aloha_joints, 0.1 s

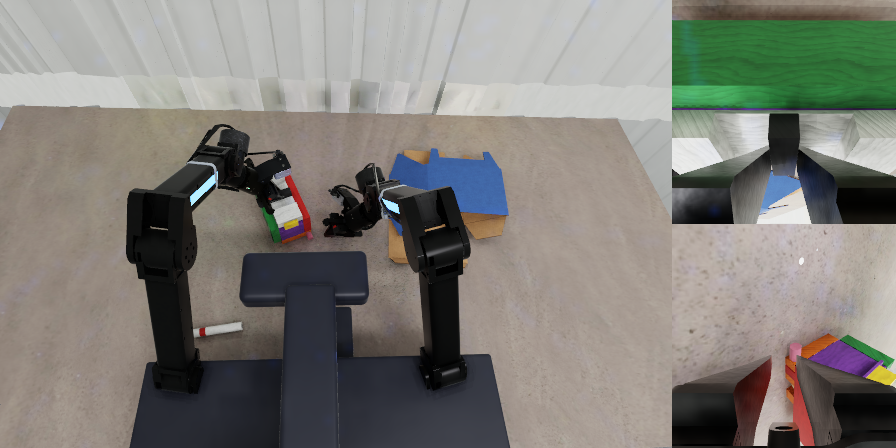R joints 14 125 75 -28 -39 2, 376 -38 46, 0 64 -77, -29 73 62, 22. L joints -10 125 92 -38 29 54, 464 95 107, 21 -52 -83, 92 38 0, 18. Camera -97 -32 945, 49 -2 -87, -2 -100 1
[-0.182, 2.181, 1.611, -0.665, 0.507, 0.943, 0.21, 0.247, 2.187, 1.314, -0.488, -0.685, 0.042, 0.26]

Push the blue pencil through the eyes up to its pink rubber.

[-0.190, 2.189, 1.641, -0.709, 0.472, 0.953, 0.00, 0.107, 2.120, 1.276, -0.605, -0.738, -0.089, 0.25]
